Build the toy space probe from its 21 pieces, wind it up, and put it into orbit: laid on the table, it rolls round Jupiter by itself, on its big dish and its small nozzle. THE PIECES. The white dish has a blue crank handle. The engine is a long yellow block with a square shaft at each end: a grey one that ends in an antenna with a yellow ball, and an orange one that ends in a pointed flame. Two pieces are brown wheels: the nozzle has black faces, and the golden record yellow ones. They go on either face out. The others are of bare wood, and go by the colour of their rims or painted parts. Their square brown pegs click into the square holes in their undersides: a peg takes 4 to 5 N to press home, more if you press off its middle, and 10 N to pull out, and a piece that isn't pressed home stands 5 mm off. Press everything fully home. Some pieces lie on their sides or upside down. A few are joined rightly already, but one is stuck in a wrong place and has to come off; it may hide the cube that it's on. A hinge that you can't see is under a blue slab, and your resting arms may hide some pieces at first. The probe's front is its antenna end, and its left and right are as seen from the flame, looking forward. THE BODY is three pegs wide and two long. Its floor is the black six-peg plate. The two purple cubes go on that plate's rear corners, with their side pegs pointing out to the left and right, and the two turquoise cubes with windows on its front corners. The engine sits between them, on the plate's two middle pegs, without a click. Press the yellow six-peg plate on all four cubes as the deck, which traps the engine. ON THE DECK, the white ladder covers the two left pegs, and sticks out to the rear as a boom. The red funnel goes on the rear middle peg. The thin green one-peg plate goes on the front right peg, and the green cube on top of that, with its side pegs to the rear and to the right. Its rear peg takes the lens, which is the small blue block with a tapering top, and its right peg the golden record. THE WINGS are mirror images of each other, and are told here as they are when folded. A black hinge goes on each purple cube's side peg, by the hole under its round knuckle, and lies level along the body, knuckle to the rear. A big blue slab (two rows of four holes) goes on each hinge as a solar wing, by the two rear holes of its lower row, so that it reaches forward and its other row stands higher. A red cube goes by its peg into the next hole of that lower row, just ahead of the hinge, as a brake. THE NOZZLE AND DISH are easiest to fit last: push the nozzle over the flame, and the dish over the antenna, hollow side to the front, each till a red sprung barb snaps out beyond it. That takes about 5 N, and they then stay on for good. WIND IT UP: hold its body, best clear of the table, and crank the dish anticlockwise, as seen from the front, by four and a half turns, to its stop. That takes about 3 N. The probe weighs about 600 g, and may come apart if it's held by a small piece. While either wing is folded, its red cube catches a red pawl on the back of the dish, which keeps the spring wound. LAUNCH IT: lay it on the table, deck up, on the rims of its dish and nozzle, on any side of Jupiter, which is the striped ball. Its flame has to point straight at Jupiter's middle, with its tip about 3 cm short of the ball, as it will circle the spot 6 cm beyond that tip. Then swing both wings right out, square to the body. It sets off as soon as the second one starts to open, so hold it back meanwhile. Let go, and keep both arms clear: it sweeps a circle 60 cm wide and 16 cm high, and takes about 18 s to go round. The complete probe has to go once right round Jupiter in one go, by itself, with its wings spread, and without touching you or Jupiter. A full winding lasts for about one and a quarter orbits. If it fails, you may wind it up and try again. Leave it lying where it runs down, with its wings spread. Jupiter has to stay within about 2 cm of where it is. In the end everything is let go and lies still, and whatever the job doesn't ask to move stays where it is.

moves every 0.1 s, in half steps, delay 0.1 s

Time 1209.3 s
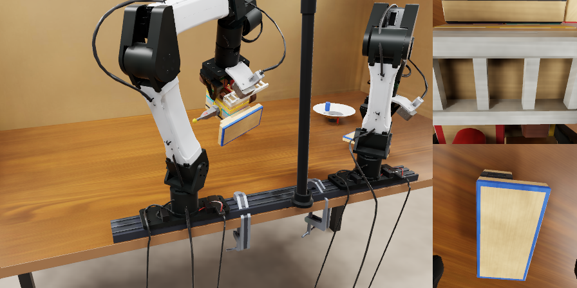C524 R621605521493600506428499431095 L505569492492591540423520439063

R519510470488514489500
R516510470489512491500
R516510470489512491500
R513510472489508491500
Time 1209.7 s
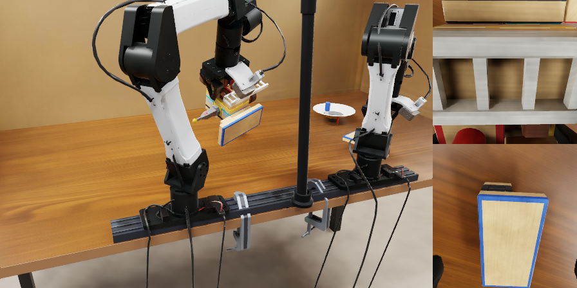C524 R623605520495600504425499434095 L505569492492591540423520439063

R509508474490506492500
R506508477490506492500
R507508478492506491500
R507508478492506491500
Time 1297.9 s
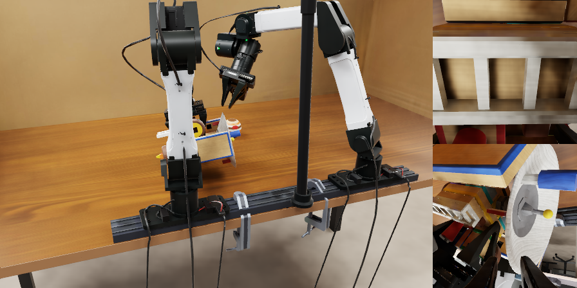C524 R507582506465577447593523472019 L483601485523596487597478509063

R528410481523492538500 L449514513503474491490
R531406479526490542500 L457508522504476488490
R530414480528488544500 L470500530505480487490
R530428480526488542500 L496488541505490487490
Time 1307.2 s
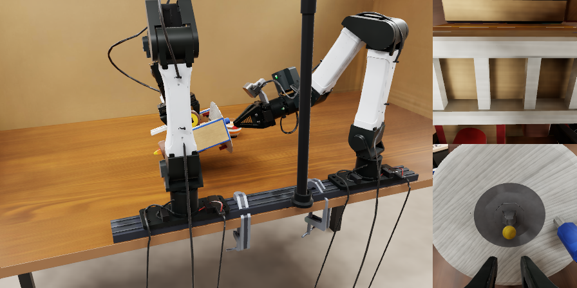C524 R514596507408528473479521595019 L481598494533594489592470524063

R485492503
R485494503
R485494503
R485494503
R485494503
R485494503
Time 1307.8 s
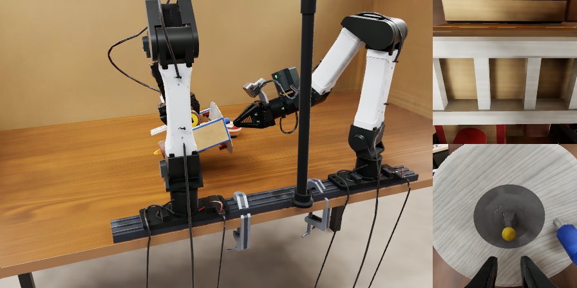C524 R513596507408527473479521595019 L481598494533594489592470524063

R488496501
R493498497
R496498498
R496500498
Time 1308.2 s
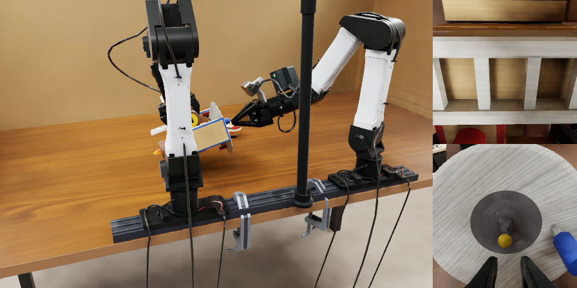C524 R512595508407527473478520595019 L481598494533594489592470524063

R496500498
R496500498
R498500497
R498500497
R498498497
R498498497
R496498498
R498500497
R495500496
R495500496
R489502495
R485502496
R479504495
R476504497
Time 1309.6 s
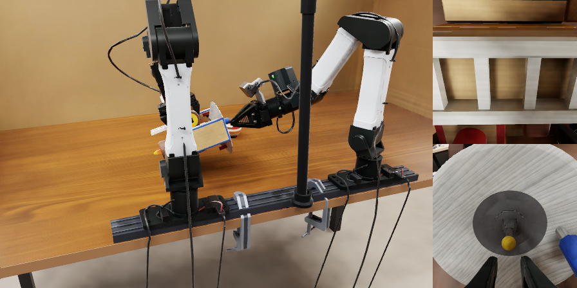C524 R511596506408527471476520595019 L481598494533594489592470524063

R474506498
R473508499
R472508502499506498500
R472508502499506498500
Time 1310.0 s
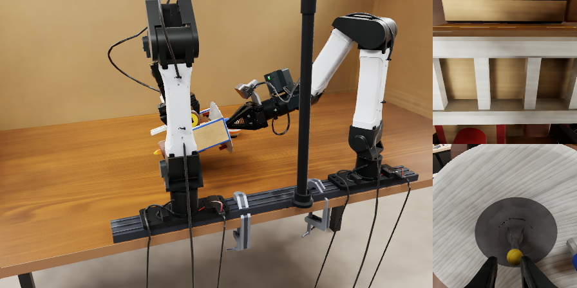C524 R508596504408526470474519595019 L481598494533594489593470524063

R479506505498506497500
R481506504499506498500
R481506504499506498500
R481508504501506497500
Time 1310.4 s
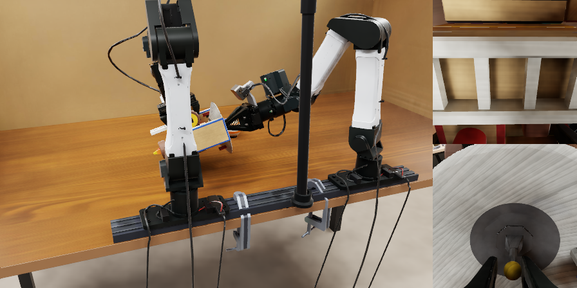C524 R505597504408526470474519595019 L480598494533594489593470524063

R481506504501506497500
R480504506502506499500
R483504507500506500500
R487504506500508500500
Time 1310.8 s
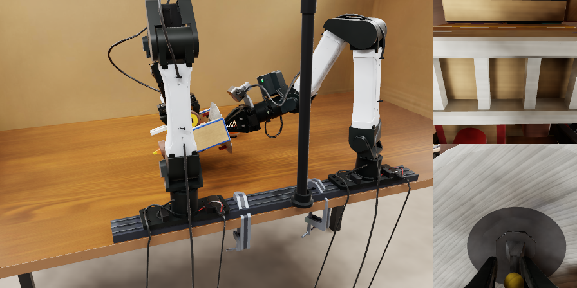C524 R503598503409526469474519594019 L480598494533594489593470524063

R490504507499508498500
R493504507501506497500
R495504506501506497500
R495504506
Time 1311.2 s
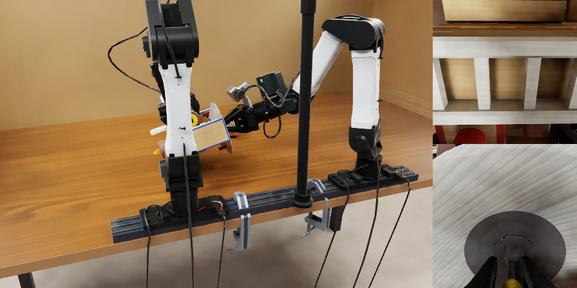C524 R502598503408526470474519595019 L481598494533594489593470524063

R495504506
R495504506
R496504505
R495504506
R496504505
R496504505
R496504505
R496504505
R495504506
R496504505
R498504504
R498502504
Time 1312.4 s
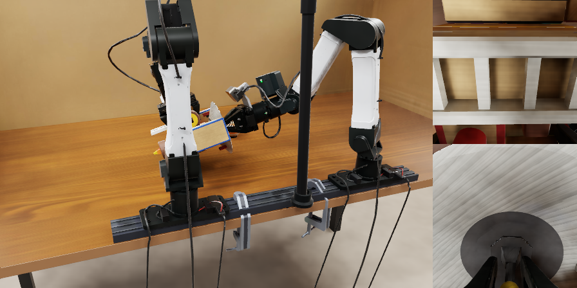C524 R501598503408526471476519595019 L481598494533594489593470524063

R499502503
R499502503
hold
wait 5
R494502499
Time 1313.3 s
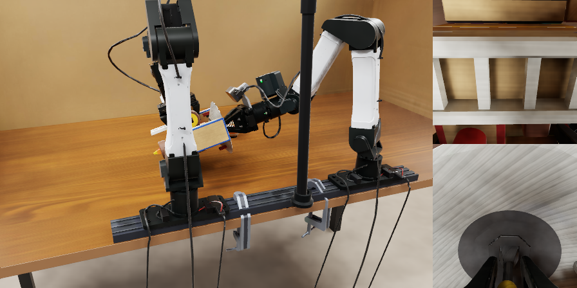C524 R501598504408527472477519595019 L481598494533594489593470524063

R493500497
R488502489500498500500 L524490508504500488490
R484504484500496500500 L547480516509500474490
R488504489 L543480514510500476490
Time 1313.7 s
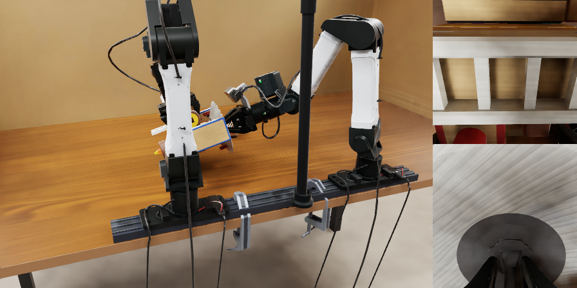C524 R500599503408527472476519595019 L481598494534593489592469524063

R490502492 L538482513508500480490
R488502486501496502500 L561470519512502465490
R487502480501494502500 L586458526518502452490
R486502476501492502500 L603446531523502441490
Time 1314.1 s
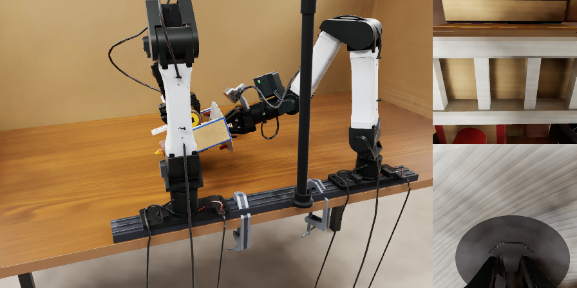C524 R500599503408527472476520595019 L481598494534593489592469523063

R484502472501490502500 L621434536525502430490
R486502473500490500500 L615436533524502433490
R486502473500490500500 L613436534524504433490
R486502473501490502500 L613436534524504433490
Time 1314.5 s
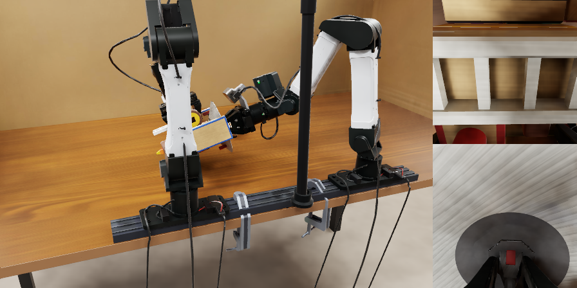C524 R499599503408527472477520595019 L482598494535593490592468524063

R486502473501490502500 L613436534525504434490
R491500480501492502500 L588452527520502448490
R493500486501494502500 L567464520517502457490
R494500487 L553474517514502464490
R494500487 L553474517514502464490
R496500491501496502500 L539480512511502470490
R497500492 L530484509509502477490
R498500494 L523488506508500480490
R499500496501498502500 L517490503506500484490
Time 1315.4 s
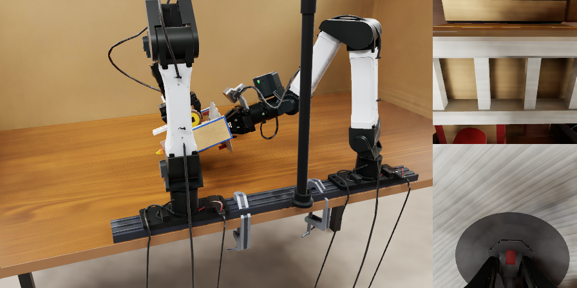C524 R499599503408527472477519595019 L482598494536593490592467523063

R501500497 L511494502504500485490
L507496500502500489490
R502500499 L504498499502500492490
L501500497501500494490
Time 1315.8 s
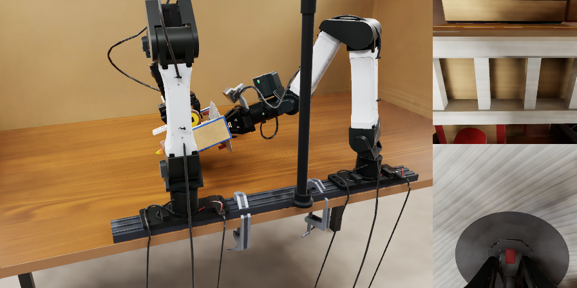C524 R499599503408527472477519595019 L482598495536593490592467522063

R503500501501500502500 L495502496499498498490
L495502496
L497502495
L497502495
L497502495
L497502495
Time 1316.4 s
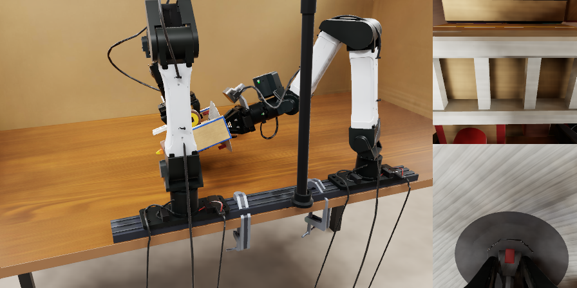C524 R499599503408527472477519595019 L482598495536593490592466521063

R503502501 L497502495
R503504501 L497502495
R504504499 L497502495
R504504499 L499502496
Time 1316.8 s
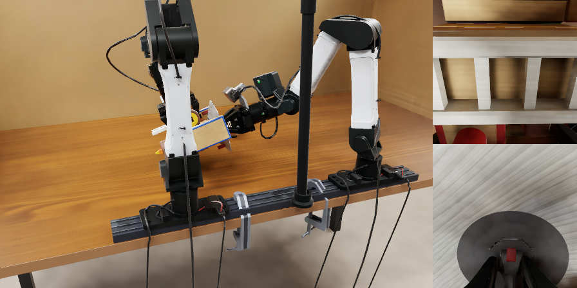C524 R499598503408527472476519595019 L481598495537593491591466522063

R503504498 L499502496
R503504498 L501504494
R503504498 L501504494
R504504499 L501502494
R504504499 L501502494
R507502500 L501502494
R510502500 L501504494
R518500502 L501502494
R529496504 L501502494
R546492510 L501502494
R553482507 L501502494
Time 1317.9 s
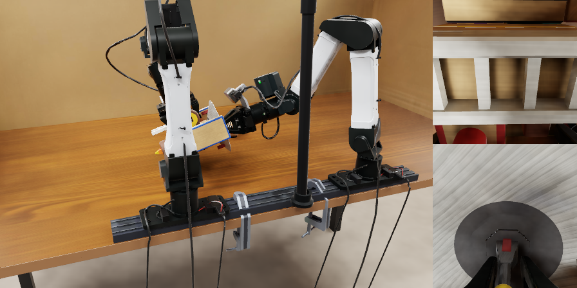C524 R501599504408528473478520595019 L481598495537593491591466522063

R541478504503494505500 L501504494
R537480501505494504500 L499504496
R539484500504494502500 L499504496
R539482500505496504500 L499504496
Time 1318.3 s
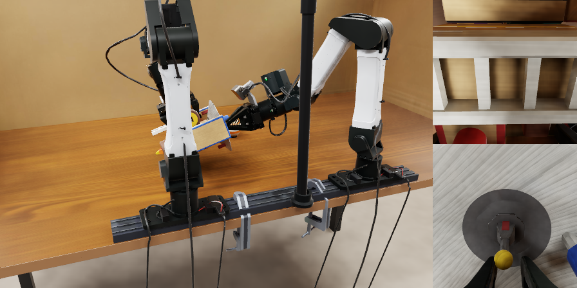C524 R506598506408528473478521595020 L481598495537592491591465522063

R533482499503496505500 L499504496
R528488495502494503500 L499504496
R528490495502494503500 L499504496
R527488494502494503500 L499504496
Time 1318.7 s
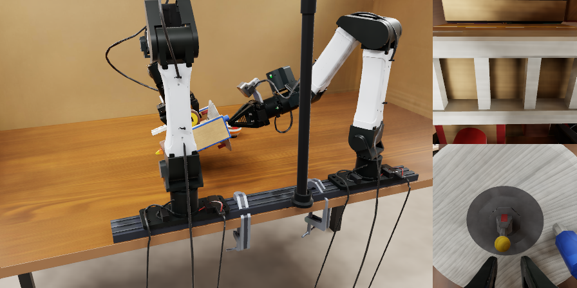C524 R510596508408528474479520596020 L481598495537592491591465522063

R526488492502494503500 L499504496
R523490491502494503500 L499502496
R522492493502494503500
R519492492502496503500
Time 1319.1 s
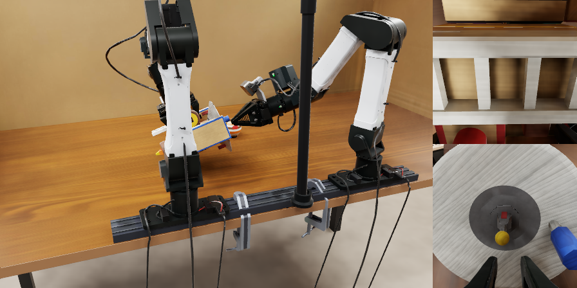C524 R512595508408528473478520596020 L481598494537592491591465523063

R516492492501496504500
R513494491
R512494492
R510494493
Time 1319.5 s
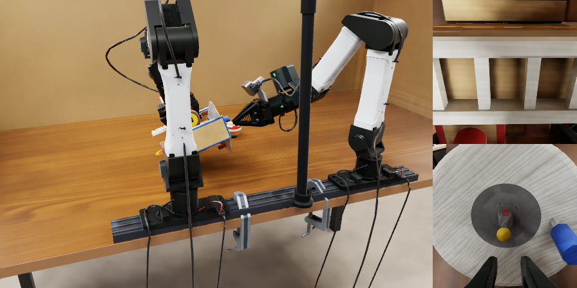C524 R513595508408528473478520595020 L481598494537592491591465523063

R510494493
R510494493
R510494493
R510494493
R508492494
R505492497
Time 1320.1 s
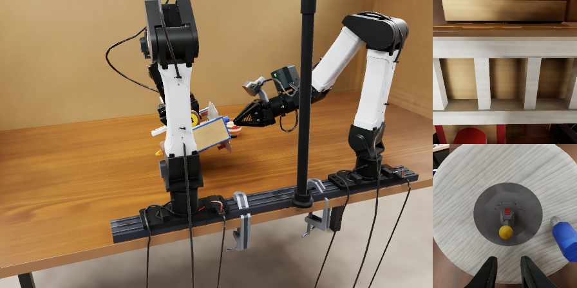C524 R514595507408528472477520595020 L481598494537592490591466523063

R503496498
hold
hold
L496498498
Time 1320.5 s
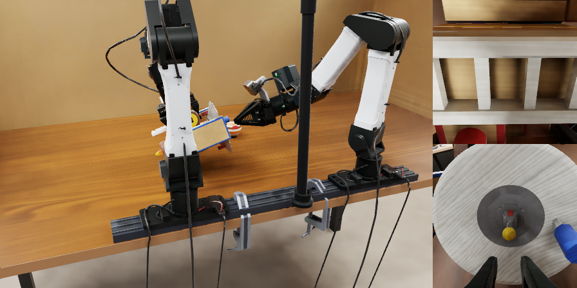C524 R514595507408527471476520595020 L481598494537592490591466523063

L492496496502502503490
L480490489506502508490
L470484484510504515490
R494498502503500498521 L454472471516504523490
R488498501505500497521 L442464464519506531490
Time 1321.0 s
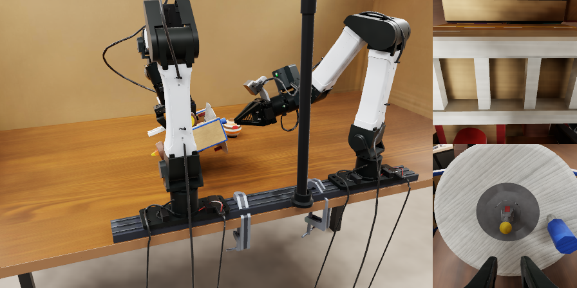C524 R514594507408527471476520595025 L478598492534594491592469522063

R468490503513502494510 L437462458518506534490
R450482508519506492500 L436466456515508536490
R451478509518506495500 L454476468509506528490
R447476512523508494500 L464482476507506524490
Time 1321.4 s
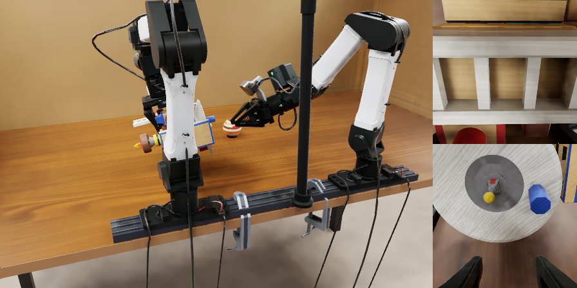C524 R512595506409531472476518595040 L470592485520598499596480519063

R448478509523508491500 L470486481506504520490
R444474507524508493500 L472486483505504518490
R453476510523508494500 L475486485504502517490
R461478510520508494500 L480490492503502515490
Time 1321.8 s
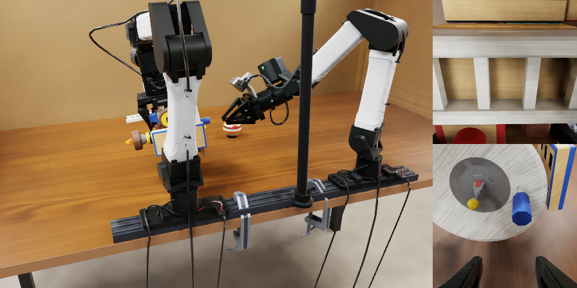C524 R506593506411537475478512597040 L466591482514599500598486517063

R464480508518508495500 L484492494503500512490
R465478505518506498500 L485492496502500511490
R467478505515506497500 L485492496504500509490
R469480504513506498500 L485492496504500509490
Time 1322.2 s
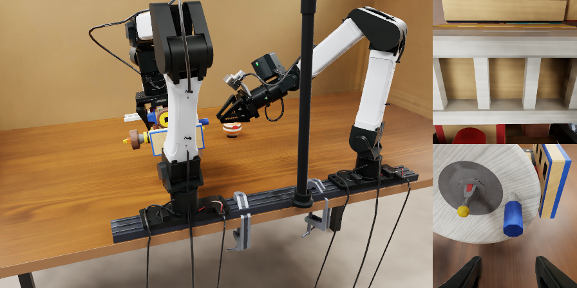C524 R502592505412542479480506598040 L465590481512599500598489516063

R475482505512506499500 L486492497505500511490
R475484502511504498500 L489492498504500509490
R475482502511504498500 L490492500504500509490
R477480501509502499500 L488492501504500509490
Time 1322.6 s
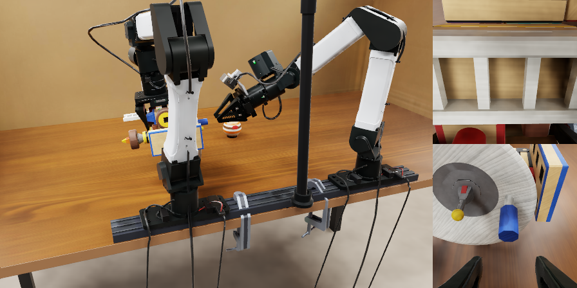C524 R500591505412544481481503598040 L465590481511599501598489516063

R481484504507504500500 L488492501503500508490
R483488504506504501500 L488494501503500508490
R485488503 L488494501503498508490
R484488501 L488494501503498508490
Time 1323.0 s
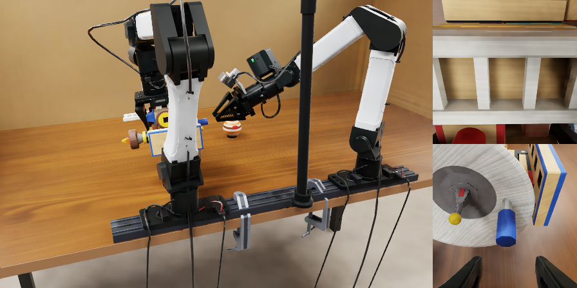C524 R499590505413545483481501598040 L465590481511599501598489516063

R486488500 L489494502503498508490
R486486500 L491494501503498508490
R486486500 L489494502503498508490
R486486500 L489494502503498508490
R486486500 L489494502503498508490
R486486500 L491494501503498508490
R487488502 L491494501503498508490
R491492504 L491494501503498508490
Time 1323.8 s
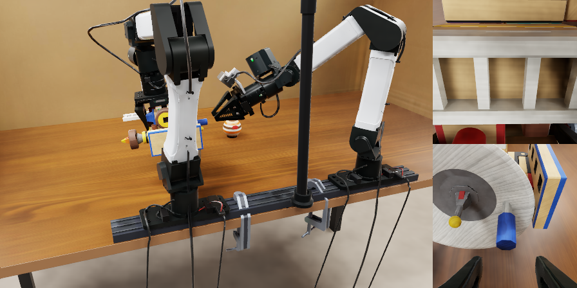C524 R498589505412545484482500598040 L465590480511599501598490516063

R494498502 L491494501503498508490
R496500501 L492494503503498508490
R496500501 L492494503503498508490
L492494503503498508490
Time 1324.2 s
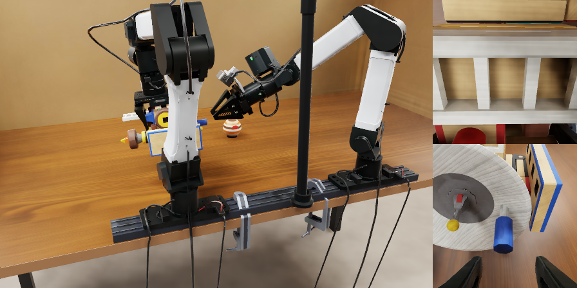C524 R498589505412545485482499598040 L464590480510600501598490516063

L494494502504500507490
L494494502504500507490
L495494503503498505490
L495494503
L493496504502498506490
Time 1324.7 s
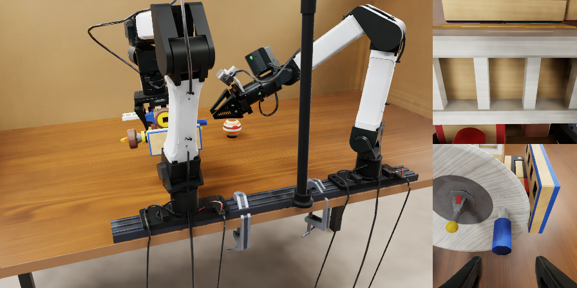C524 R498588506412545485482498598040 L464590480509600501598491516063

L493496504502498506490
L493496504503498505490
R497506499 L493496504
R496506498498500497500 L495496503
R491508494 L495496503
R484512491498500494500 L495496503
R479520487497502492500 L495496503
